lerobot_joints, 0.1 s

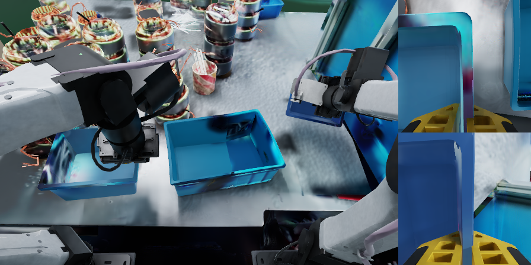R joints -20 89 49 -1 -10 -91, 406 -351 128, 76 -10 -64, 61 -20 76, 2. L joints -41 70 61 -72 -13 -45, 189 117 166, 27 8 -96, 9 -99 -6, 4. Camera -81 -1 569, 63 -2 -77, -2 -100 1
{"right_j1.pos": -20.4, "right_j2.pos": 88.5, "right_j3.pos": 49.0, "right_j4.pos": -1.2, "right_j5.pos": -9.5, "right_j6.pos": -91.5, "right_grip.pos": 3, "left_j1.pos": -41.4, "left_j2.pos": 69.6, "left_j3.pos": 61.0, "left_j4.pos": -72.4, "left_j5.pos": -13.4, "left_j6.pos": -45.0, "left_grip.pos": 4}

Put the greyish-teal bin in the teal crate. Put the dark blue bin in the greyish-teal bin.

{"right_j1.pos": -18.0, "right_j2.pos": 91.6, "right_j3.pos": 60.9, "right_j4.pos": -16.7, "right_j5.pos": -9.4, "right_j6.pos": -92.3, "right_grip.pos": 0, "left_j1.pos": -51.5, "left_j2.pos": 83.0, "left_j3.pos": 76.6, "left_j4.pos": -78.2, "left_j5.pos": -18.5, "left_j6.pos": -57.6, "left_grip.pos": 0}
